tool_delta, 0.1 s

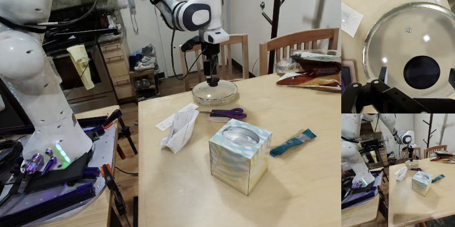R 121 390 856, -1 100 -1, 38 2 92, 88. Camera 478, -9 53 84, 99 17 0

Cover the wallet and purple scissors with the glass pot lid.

R495507517497499500499
